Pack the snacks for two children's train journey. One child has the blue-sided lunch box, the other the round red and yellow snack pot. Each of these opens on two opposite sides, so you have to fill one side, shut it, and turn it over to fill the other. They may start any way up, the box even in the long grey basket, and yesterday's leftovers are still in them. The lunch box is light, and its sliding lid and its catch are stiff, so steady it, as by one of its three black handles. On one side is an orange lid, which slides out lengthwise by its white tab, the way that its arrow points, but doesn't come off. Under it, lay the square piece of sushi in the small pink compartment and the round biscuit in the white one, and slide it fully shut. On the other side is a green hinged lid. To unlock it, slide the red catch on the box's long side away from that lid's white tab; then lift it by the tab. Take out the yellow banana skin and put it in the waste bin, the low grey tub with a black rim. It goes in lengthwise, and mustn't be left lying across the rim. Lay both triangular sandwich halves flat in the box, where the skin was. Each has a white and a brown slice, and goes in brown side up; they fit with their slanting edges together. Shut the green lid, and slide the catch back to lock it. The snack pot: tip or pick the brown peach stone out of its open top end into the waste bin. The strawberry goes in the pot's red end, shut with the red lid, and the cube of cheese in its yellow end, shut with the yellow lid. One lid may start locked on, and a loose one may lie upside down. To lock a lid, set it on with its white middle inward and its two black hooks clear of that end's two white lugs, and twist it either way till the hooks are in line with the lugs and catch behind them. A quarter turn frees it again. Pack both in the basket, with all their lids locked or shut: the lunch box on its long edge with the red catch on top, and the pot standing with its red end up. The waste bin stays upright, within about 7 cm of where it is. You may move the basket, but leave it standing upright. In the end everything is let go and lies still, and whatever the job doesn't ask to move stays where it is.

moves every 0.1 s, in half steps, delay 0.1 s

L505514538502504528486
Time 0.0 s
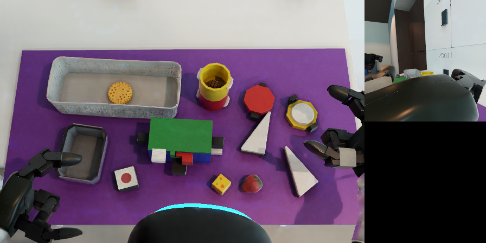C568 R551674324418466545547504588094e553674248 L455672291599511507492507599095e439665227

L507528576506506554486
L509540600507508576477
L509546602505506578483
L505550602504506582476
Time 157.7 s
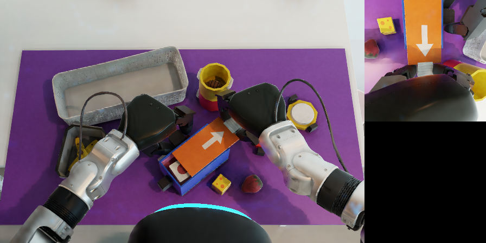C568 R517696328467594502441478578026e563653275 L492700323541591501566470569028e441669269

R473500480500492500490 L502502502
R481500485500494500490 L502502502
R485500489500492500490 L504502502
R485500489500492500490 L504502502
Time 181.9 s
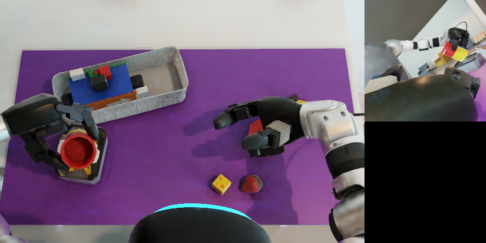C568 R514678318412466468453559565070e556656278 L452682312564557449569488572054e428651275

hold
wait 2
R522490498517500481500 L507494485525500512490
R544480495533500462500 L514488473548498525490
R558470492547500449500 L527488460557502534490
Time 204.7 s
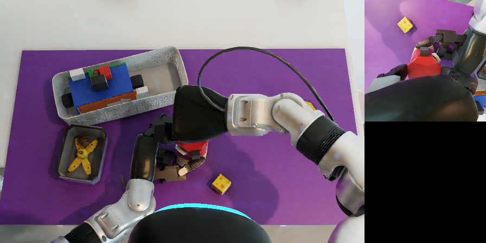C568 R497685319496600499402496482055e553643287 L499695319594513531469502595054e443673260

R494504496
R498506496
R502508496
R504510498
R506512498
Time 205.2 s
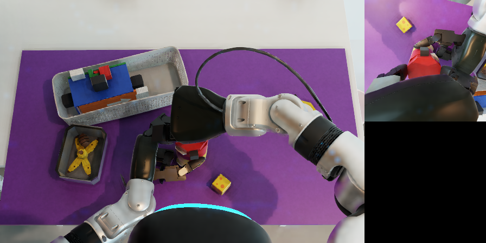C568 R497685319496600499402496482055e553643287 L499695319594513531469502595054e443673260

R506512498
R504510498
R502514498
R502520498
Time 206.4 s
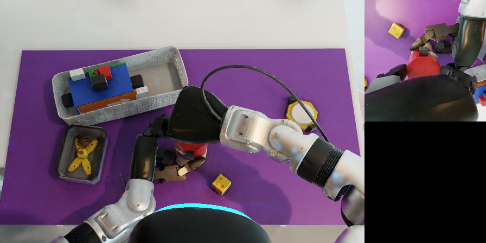C568 R497686319494600501401494512055e556649283 L499695319594514531468502595054e443673260

R504512498500562494490
R504512498498560496490
R506512498498560496490
R506512498498560498490
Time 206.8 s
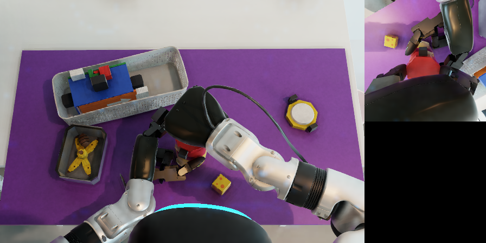C568 R497686320495600503414494550056e553655281 L499695319594514531468502595054e443673260

R506508496498546498490
R506504494500532498490
R503504492500514496490
R502504494500506496490
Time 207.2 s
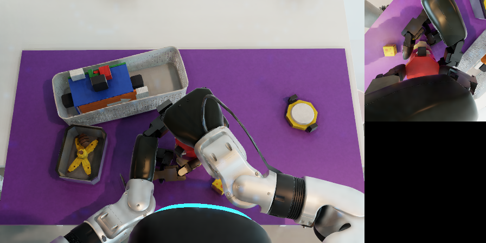C568 R498686320495600503427494568056e549658281 L499695319594513530469502595054e443673260

R500506494
R500504494
R500504494
R500504494
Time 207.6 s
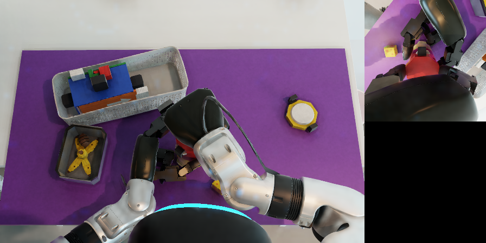C568 R498686320496600503427495569056e549659281 L499695319594513530469502595054e443673260

R500504496
R500504496
R500504496
R498504496
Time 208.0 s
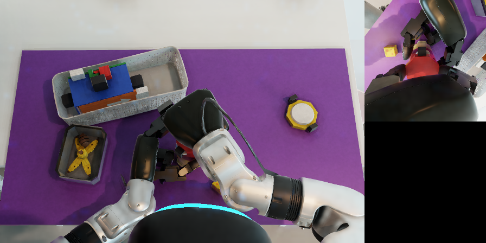C568 R498686319496600504427494568056e549659281 L499695319594513530469502595054e443673260

R500504498
R500504498
R500504498
R500504498
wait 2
L500500500500500500534
L500498500500500500534
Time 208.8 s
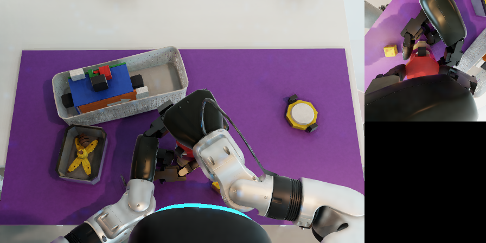C568 R498686319496600504427494568056e549659281 L499695319594513530469502595054e443673260

L500498500500500500527
L502494500502502498518
L504492500502502498512
L504494500502502498508
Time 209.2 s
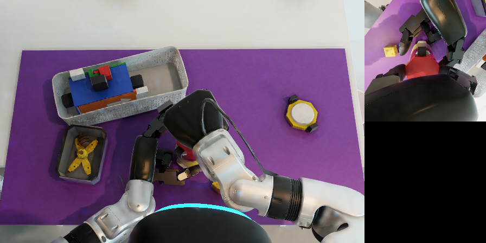C568 R498686319496600504427495568056e549659281 L499695319594515531468503595076e443673260

L502494500502502498506
L502496502502500498505
L500498502500500500505
L500500502500500500505
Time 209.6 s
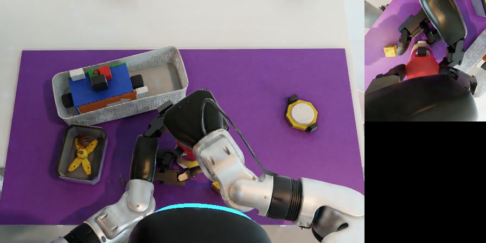C568 R498686319496600504427495568056e549659281 L499695319594513530469503595078e443673260

L500500502500500500505
hold
L479488493
L457476487
L445464482
L445460484
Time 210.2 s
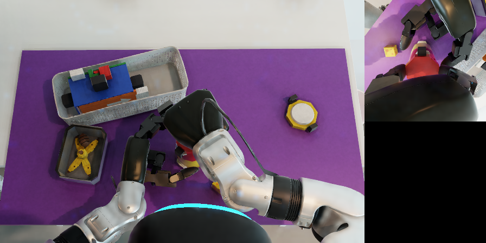C568 R498686319496600504427495568056e549659281 L493692317594514530469502595079e438671258

L467470490
L486484497
R500476498 L500494500
R502450498
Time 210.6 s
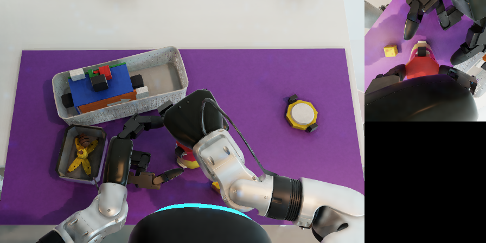C568 R498686319497600503427496568056e550659280 L489689316594513530469502595079e434668256

R513420487510502531490
R525396486524506562490
R533382482532506582490
R527370480538502586490
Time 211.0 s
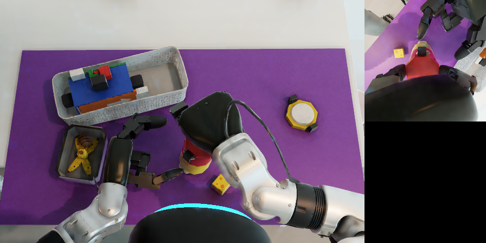C568 R503676314474596505432478570056e557659273 L489688316594513530469502595079e434668256

R527376480540502587490 L498478498490504475500
R529384480540504587490 L500458498482508449500
R527406480540504585490 L498440500477510429500
R529424480540504583490e498528386 L498434502477510425500
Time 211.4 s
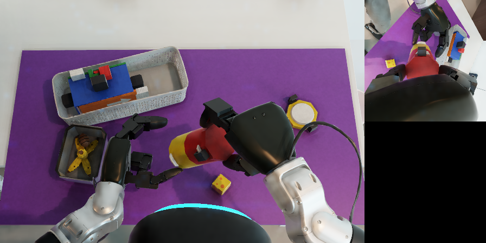C568 R509663309431570519457440567056e564664255 L489684315596494526475517595079e433668254

R513452491540504583490e472536412 L496434502475510424500
R500470504540506583490 L494438504475508424500
R468494528538506584490 L492446503475508424500
R447516542532504584490 L488454503475508424500
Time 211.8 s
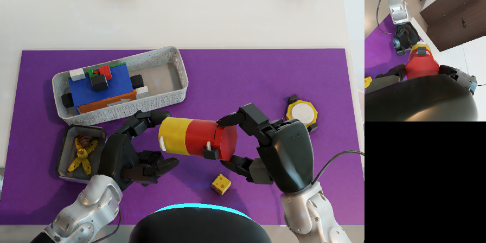C568 R509659310409524533497415553056e559670243 L488674315587457525493539592079e434668253

R454518529520500553490 L484468503473510424500
R478514506508500522490 L480482503473510424500
R496498494504500504490 L474494504471510424500
R498488496506500504490 L472500502471508424500
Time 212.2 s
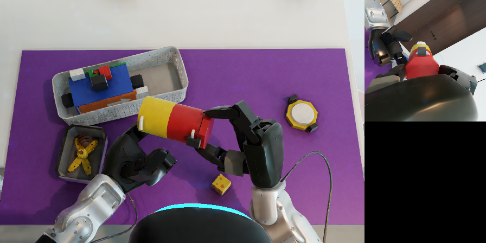C568 R503662314406501535517414548056e551675247 L486669316561426529520550585079e436670252

R498488498506500504490 L480502501481506451500
R500488498506500504490 L490502501490502475500
R498490500 L496502500498500494500
R498492500
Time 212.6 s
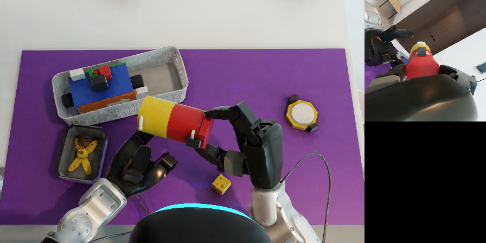C568 R503661313406499534518413547056e551675247 L483669316546418534532551580079e437671251

R500496500
hold
hold
hold
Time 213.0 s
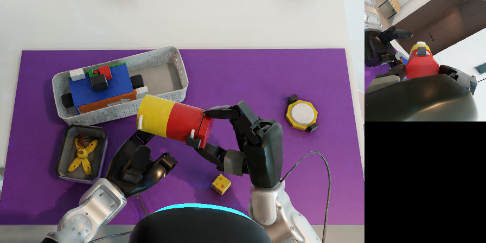C568 R503661313406499534518413546056e551675247 L483669316545418535532551580079e437671251

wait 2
L506492502486500499500
L510482505472498498500
L519466511476500498500
L521456517490500499500
L517466515e521514507
